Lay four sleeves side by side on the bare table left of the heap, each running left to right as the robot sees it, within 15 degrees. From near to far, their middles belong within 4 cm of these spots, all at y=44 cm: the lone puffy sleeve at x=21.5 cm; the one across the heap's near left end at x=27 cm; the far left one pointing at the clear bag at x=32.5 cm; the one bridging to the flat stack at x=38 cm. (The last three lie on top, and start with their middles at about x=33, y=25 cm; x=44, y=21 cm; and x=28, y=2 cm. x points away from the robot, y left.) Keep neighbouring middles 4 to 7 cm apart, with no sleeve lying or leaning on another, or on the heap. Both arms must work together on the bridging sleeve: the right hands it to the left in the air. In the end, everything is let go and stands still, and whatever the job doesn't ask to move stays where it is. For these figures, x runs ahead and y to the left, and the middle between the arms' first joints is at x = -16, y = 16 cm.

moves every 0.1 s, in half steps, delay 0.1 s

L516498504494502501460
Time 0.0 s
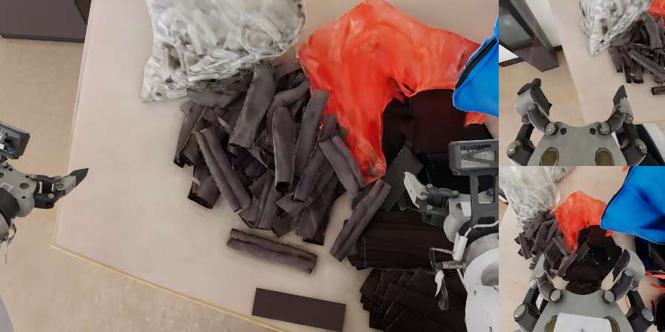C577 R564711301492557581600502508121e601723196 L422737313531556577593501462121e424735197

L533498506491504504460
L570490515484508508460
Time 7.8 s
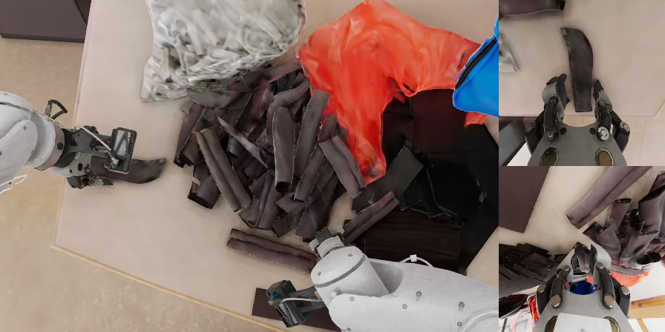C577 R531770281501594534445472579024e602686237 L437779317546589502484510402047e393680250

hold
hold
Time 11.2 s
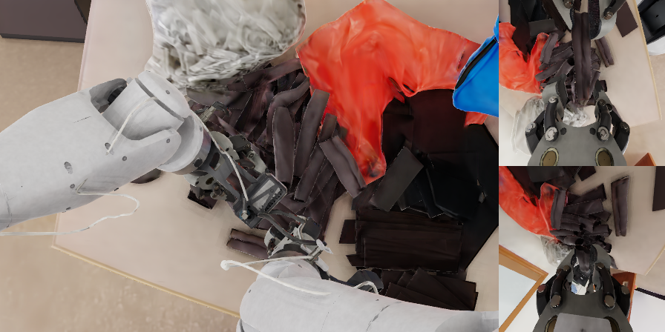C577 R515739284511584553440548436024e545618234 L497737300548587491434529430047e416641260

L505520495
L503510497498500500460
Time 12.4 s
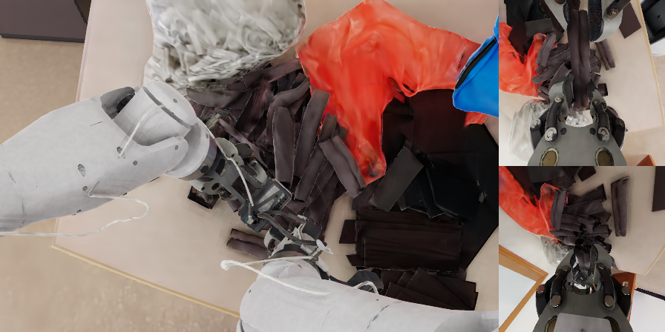C577 R515739284511584553440548436043e545618234 L498739299548587491434529430023e419641260

R511490487500500500505 L476502519
R527478477498502500500 L445506537500492502490
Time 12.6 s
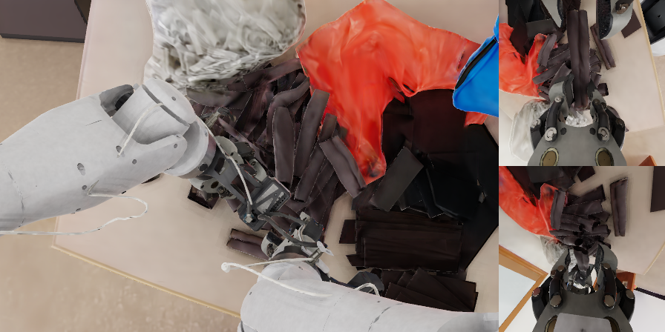C577 R515738283511584553440548436048e546617233 L496739301548587491434529431023e418641260

R542470471496506499500 L422512549499486502490
R562466476490510501500 L398520553497476503490
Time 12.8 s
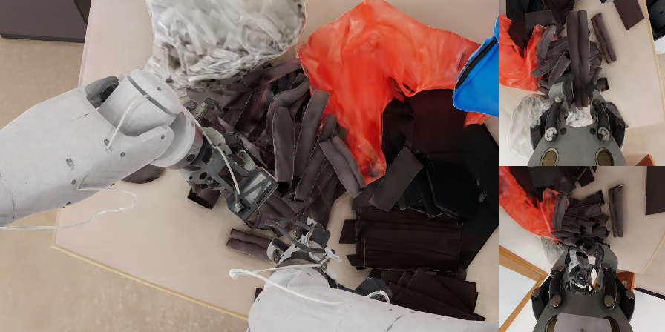C577 R520735280512585551439547436048e550614231 L489739306548587493437529428023e415642260

R576464482486514502500 L389524549497468503490
R597464498484520502500 L379530544495462503490
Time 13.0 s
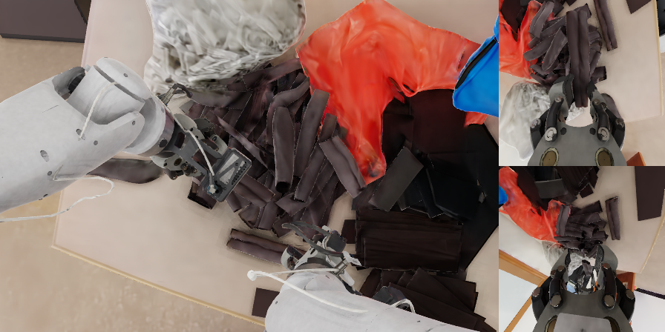C577 R526732277513588545436543436048e555610227 L478741311548588497445528421023e410643258

R603466507480522503500 L377532542495458503490
R608468509480524503500 L376536540495458503490
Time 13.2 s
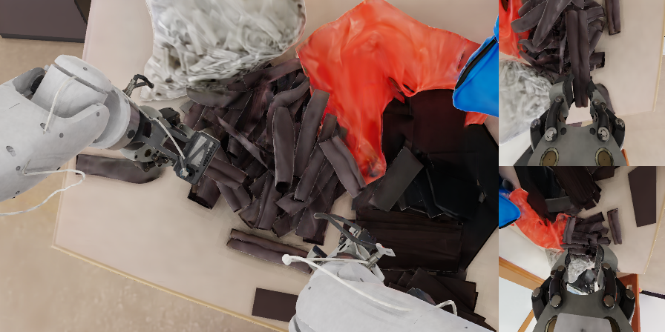C577 R536730276515592536432537437048e562608223 L466744316547588503458526413023e405645256

R605468514483522504500 L378538540496458501490
R604468512481522505500 L389550541496464501490
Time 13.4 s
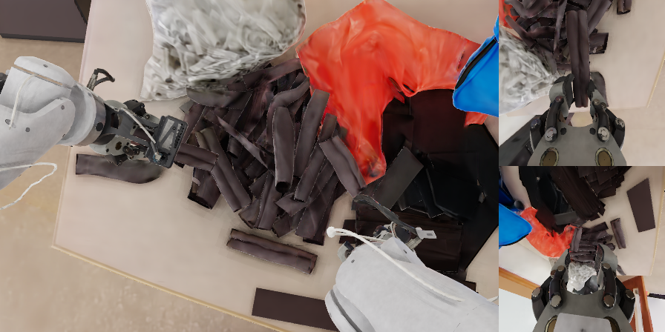C577 R547727277516595528427531439048e568607219 L454747321546588510471525408023e400647255

R604468512481522505500 L396560539494470501490
R596472512485520506500 L418576536496480501490
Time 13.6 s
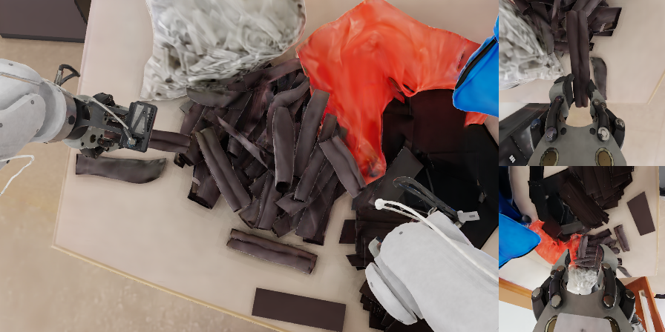C577 R559723278516597517421523443048e574607216 L442754327545588514483524404023e399653255

R591474510485518506500 L434590533499488502490e513580517
R566482506488514503500 L460594521497496503490
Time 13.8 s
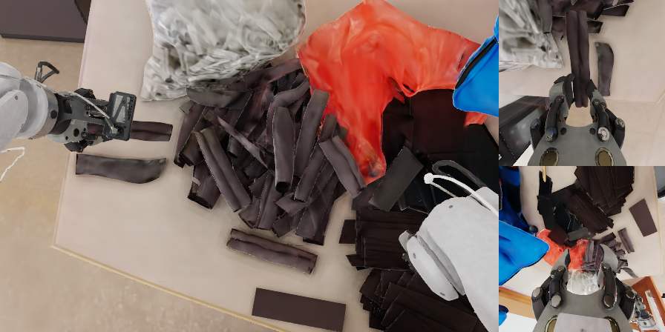C577 R565722278515598512419519445048e577607215 L437761330544589516486524404023e400658256

R546488509494510501500 L481588513
R521494503 L491572504
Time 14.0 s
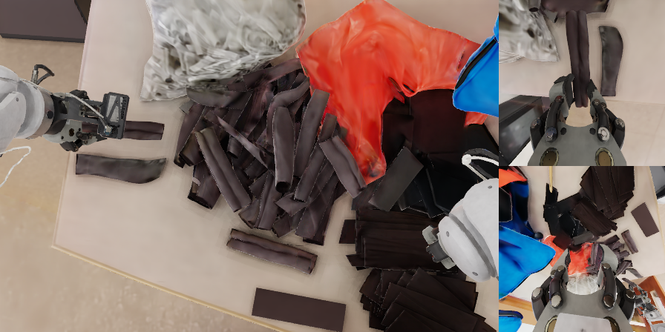C577 R570720279515599509417517447048e579607215 L435769332544589515486523404023e403666258

R511498501 L495560497
R504500499 L499538496
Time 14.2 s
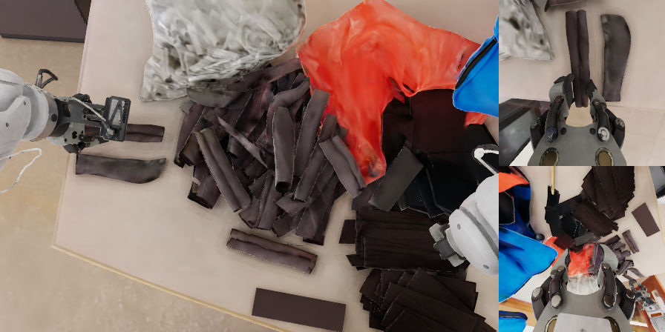C577 R571720279515599509416517448048e580608215 L434775332544589515486523404023e405671259

R504500499 L499524496
R504500499 L500510498500500500514
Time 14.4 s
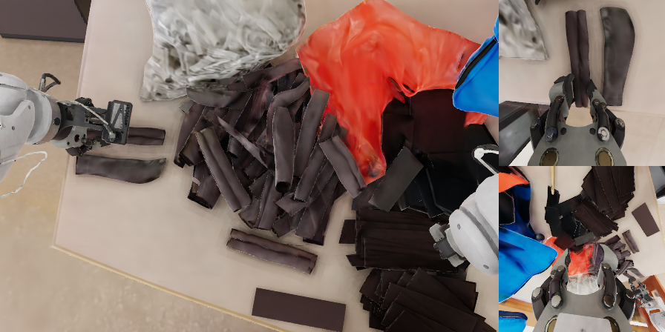C577 R571720279515599509416517448048e580608214 L434777332543589515486523404023e406673259

R504500499 L499506496500500500514
L501504496498500500512
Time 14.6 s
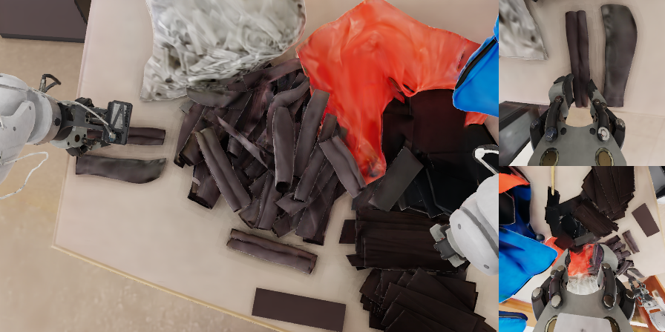C577 R571720279515599509416517448048e580608214 L434778332544589515486523404033e407674259

L499502496
hold
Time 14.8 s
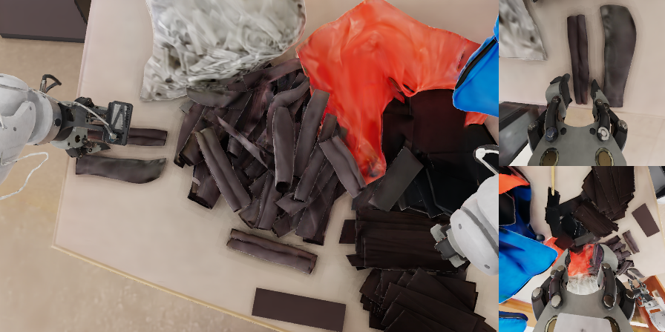C577 R571720279515599509416517448048e580608214 L434778332543589515486523404036e407674259

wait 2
L497488497
L495472497
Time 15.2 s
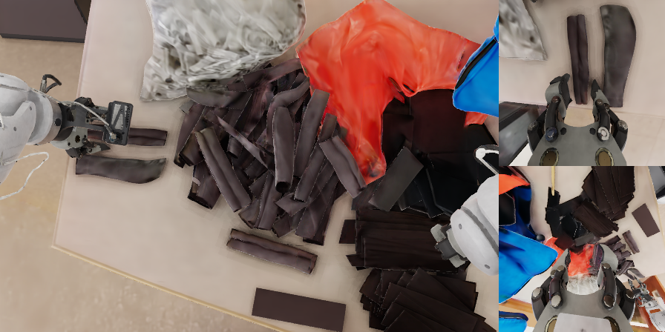C577 R571720279515599509416517448048e580608214 L434778331543589514486522403036e406672259

L498436499502502500500
L500414494500506502500
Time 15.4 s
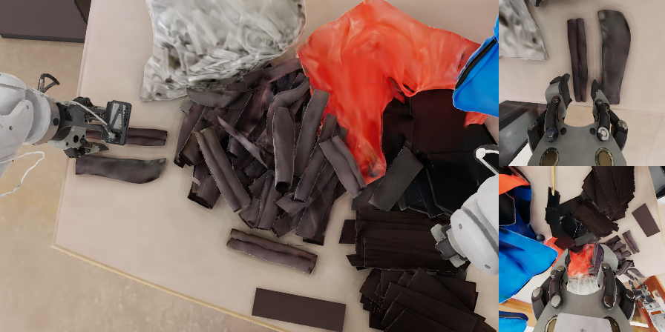C577 R571720279515599509416517448048e580608214 L434772330543589514485522404036e404668259

L524402488499518504500
L547402482500528506500
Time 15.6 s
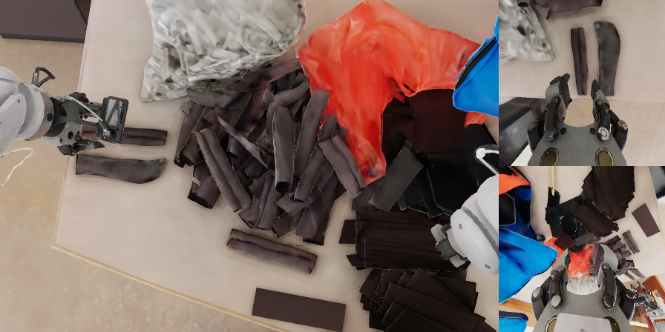C577 R571720279515599509416517448048e580608214 L437760328542590509477520405036e402659258

L578422474501538510516
L597440467501546512516
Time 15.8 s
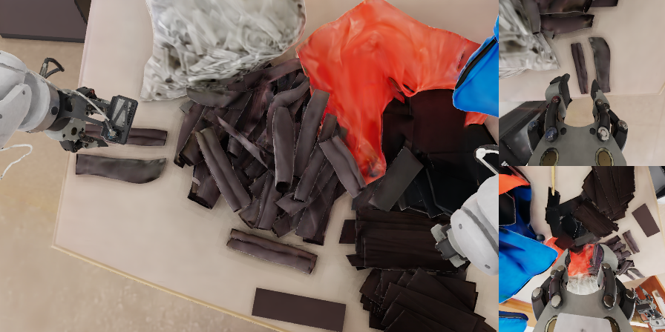C577 R571720279515599509416517448048e580608214 L442754326540591505467520408042e404654258

L611460459500552515510
L612474461502554516500
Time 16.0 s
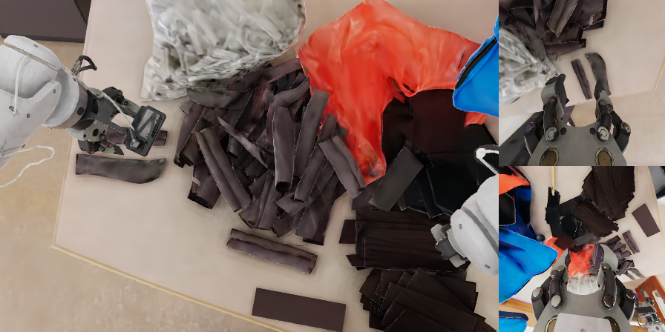C577 R571720279515599509416517448048e580608214 L456750321534594496445517418052e412649260

L613486458503554514500
L611492459503554514500
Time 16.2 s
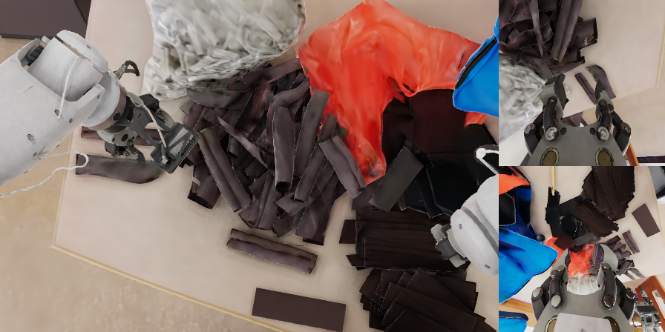C577 R571720279515599509416517448048e580608214 L465749317529595492433515428052e418647262

L600500462505548513500
L590502466507544511500
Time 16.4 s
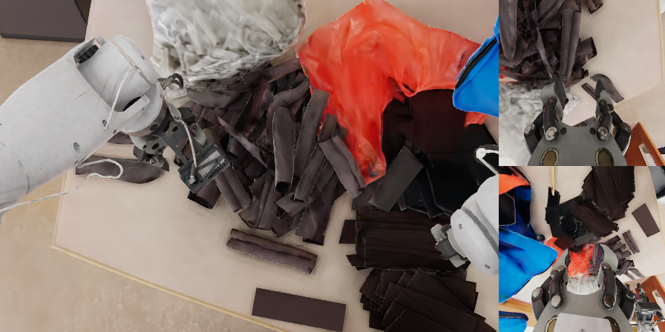C577 R571720279515599509416517448048e580608214 L476749313523597489420512441052e426646263

L562504476504532507500
L542502485503520503500
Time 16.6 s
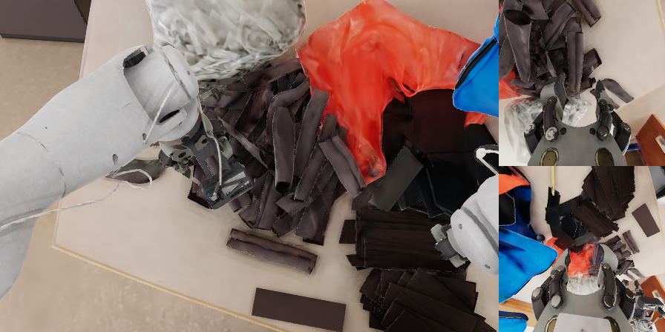C577 R571720279515599509416517448048e580608214 L484750310518598488412511454052e432646264

L516500498502508501500e531490498
L506500499e520490497
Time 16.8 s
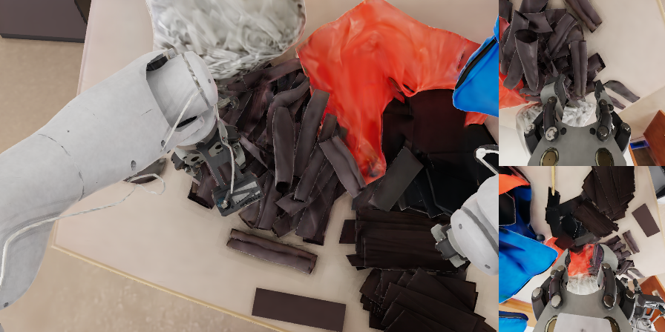C577 R571720279515599509416517448048e580608214 L486750309518597487411511456052e435645264

L493498504
L497498505
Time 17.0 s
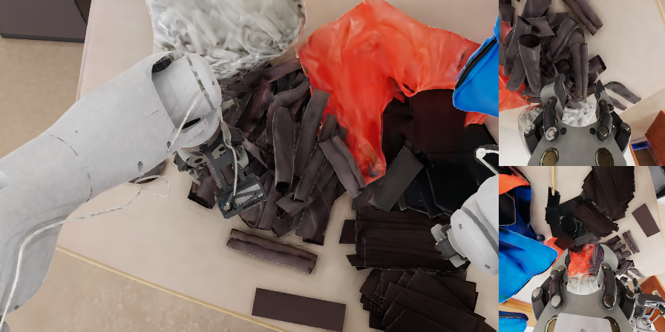C577 R571720279515599509416517448048e580608214 L485750309518598487411511456052e436645263

L499498502
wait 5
L502512500
L504526499
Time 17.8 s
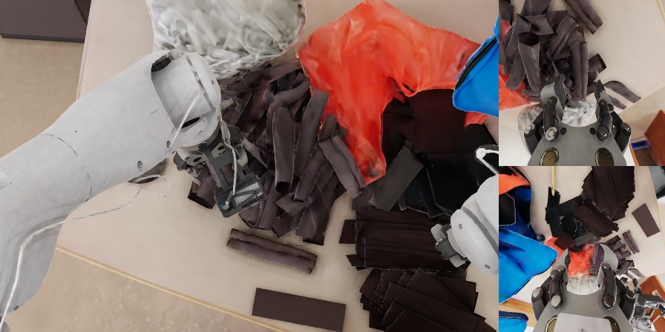C577 R571720279515599509416517448048e580608214 L485750310518598488411511456052e436645264

L509550496500500502500
L511564493
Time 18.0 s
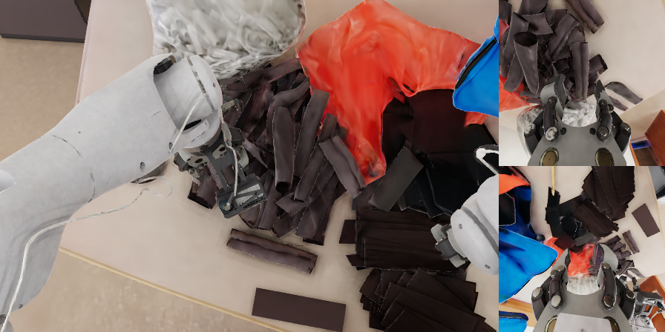C577 R571720279515599509416517448048e580608214 L486756310517598489411511456052e438649264

L512560489499500502500
L508548492
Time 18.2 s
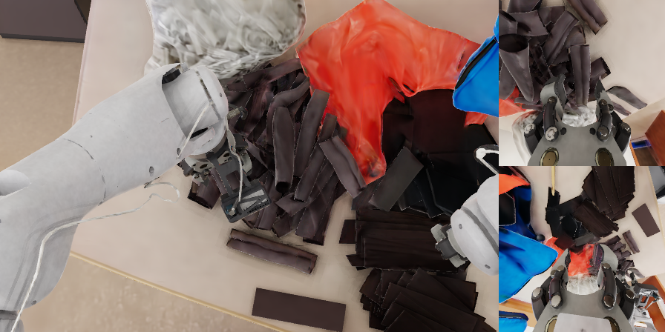C577 R571720279515599509416517448048e580608214 L487761309516598489411510456052e439651265

L505532497
L501520498
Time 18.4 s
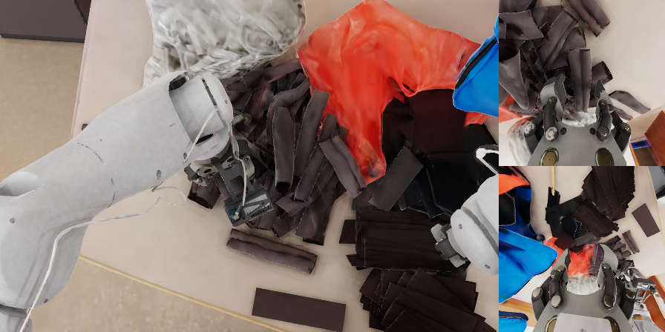C577 R571720279515599509416517448048e580608214 L488764308516598488411510456052e440654265

L502510500500500500460e512498499
L502504500500500500460e510494499
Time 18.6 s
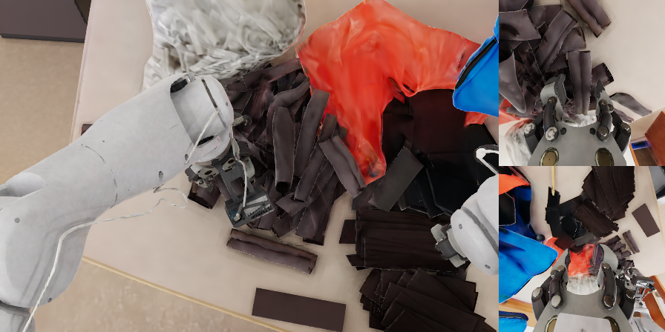C577 R571720279515599509416517448048e580608214 L488765308517598488411510455040e441655265

L498500500500500502461
L499498502502500500471
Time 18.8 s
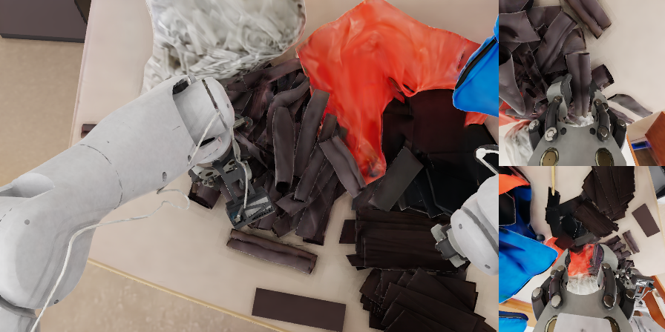C577 R571720279515599509416517448048e580608214 L488765308516598488411510456031e441654265

L498500500500500500471
L500500500500498500471
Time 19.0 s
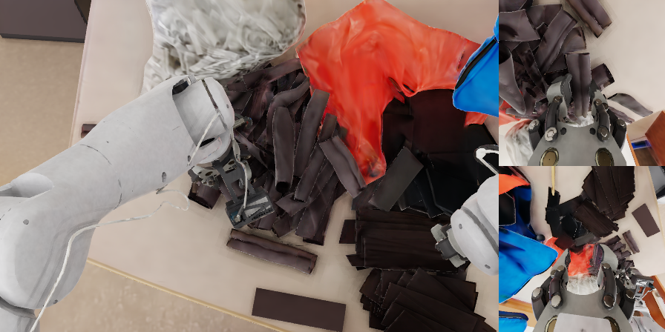C577 R571720279515599509416517448048e580608214 L488765308516598489411510456031e441654265

L498490500
L497480497
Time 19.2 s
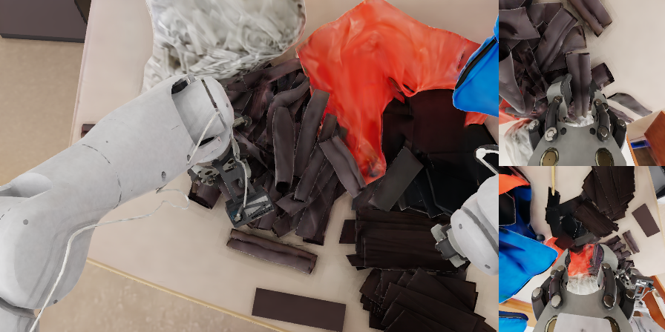C577 R571720279515599509416517448048e580608214 L488765308516598489411509455031e441653265

L495458497
L493444496
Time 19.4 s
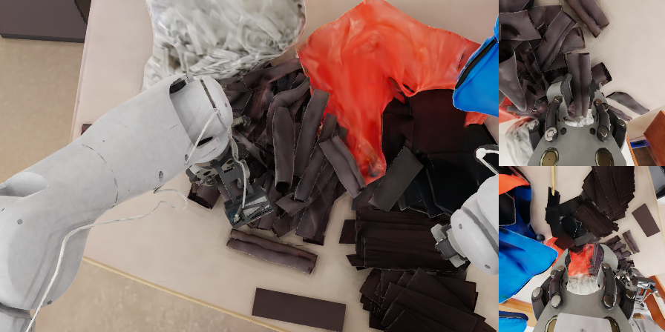C577 R571720279515599509416517448048e580608214 L487761307516598489411509455031e440650265

L496452499
L498466499
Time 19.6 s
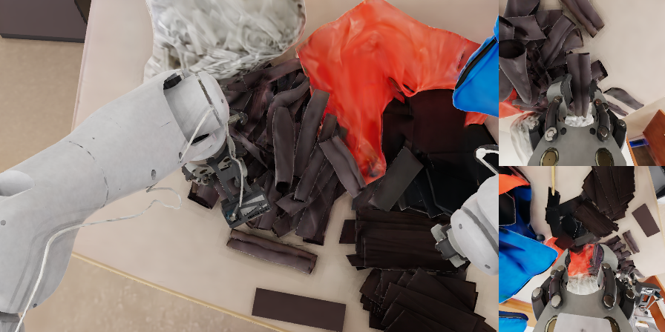C577 R571720279515599509416517448048e580608214 L486756308516598489411510455031e438646264

L499484496
L502492500e508490498
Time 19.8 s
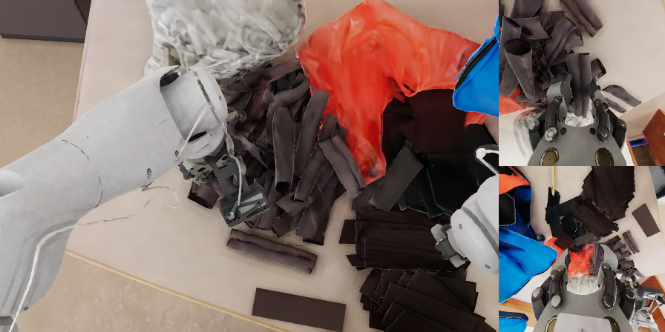C577 R571720279515599509416517448048e580608214 L486754307516598489411510455031e438645263

Le510494498
hold
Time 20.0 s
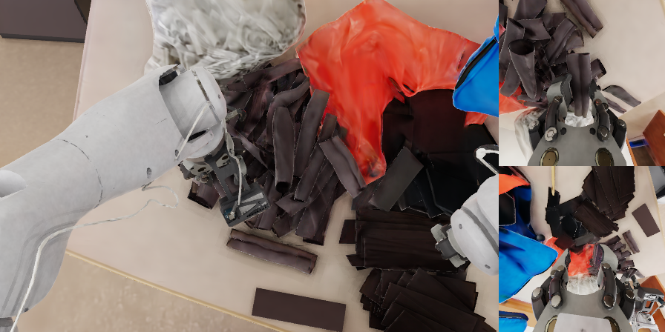C577 R571720279515599509416517448048e580608214 L486754307516598489411510455031e438644263

hold
hold
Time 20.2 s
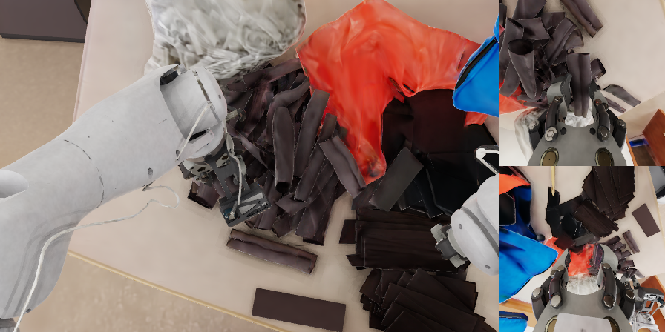C577 R571720279515599509416517448048e580608214 L486754307517598489412510454030e438644263

hold
L487500497500492498490
L474500496500482498490
L445500494501464496490
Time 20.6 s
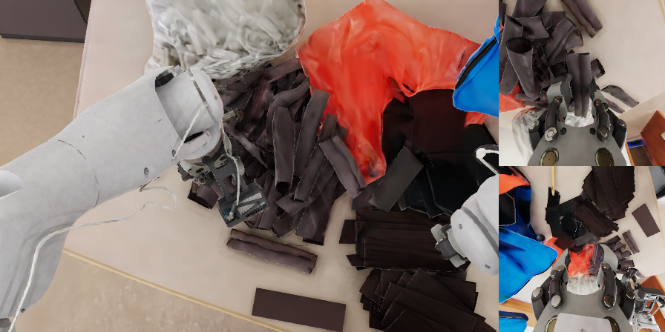C577 R571720279515599509416517448048e580608214 L484754307518598490414510449030e435643263

L425500488502450493490
L409504484502444493490
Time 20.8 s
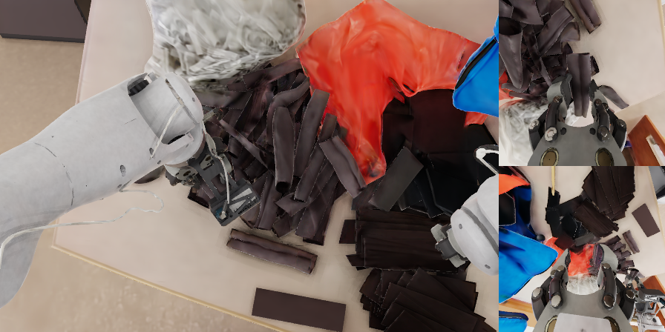C577 R571720279515599509416517448048e580608214 L474754306522597497429514431030e424640261

L406508481502442493490
L402520480502440493490
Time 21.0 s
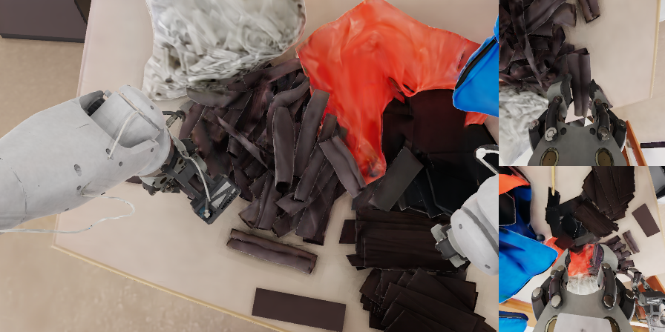C577 R571720279515599509416517448048e580608214 L467755305524597502442516420030e417639259

L402528482502440493490
L411546482503444495490
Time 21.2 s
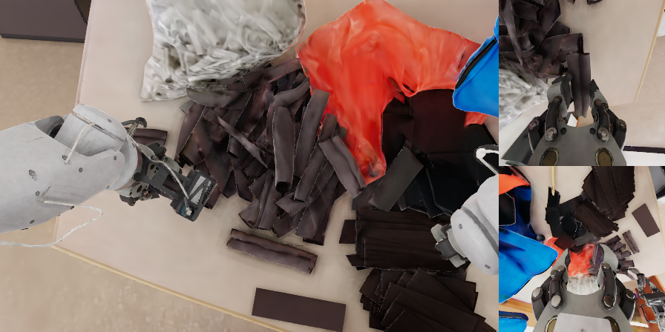C577 R571720279515599509416517448048e580608214 L457758304526596510462519410030e408639256

L419560482503450497490e428540477
L441570480500466498490e448554489
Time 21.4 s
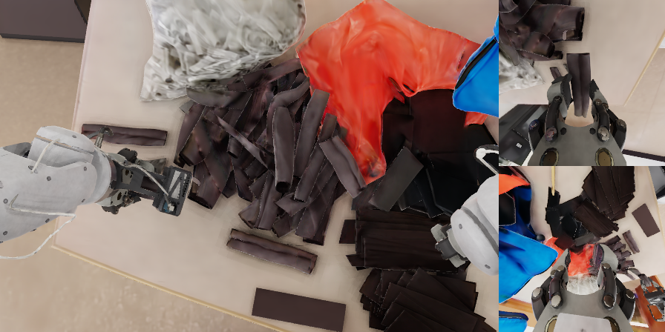C577 R571720279515599509416517448048e580608214 L448763304524596517479522405030e401642254

L465572484499478496490
L486560493500488498490
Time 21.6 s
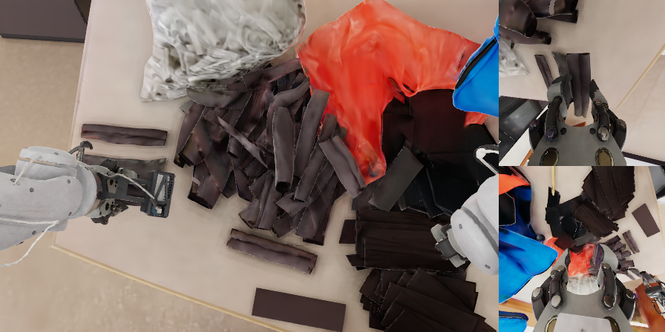C577 R571720279515599509416517448048e580608214 L444770302524595519487523403030e398647253

L492552492
L501532498
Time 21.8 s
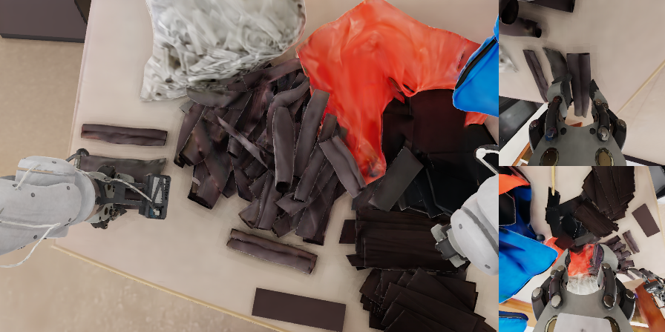C577 R571720279515599509416517448048e580608214 L443775302524595519490522403030e398650254

L501520498
L502508501500500500514
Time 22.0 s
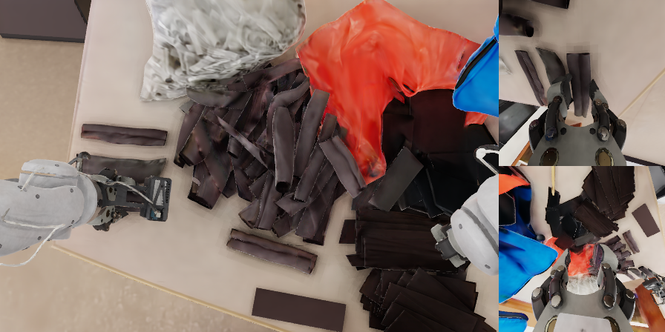C577 R571720279515599509416517448048e580608214 L443777301524595519490522403030e399652255

L500504500500500500514
L500502500500500500512
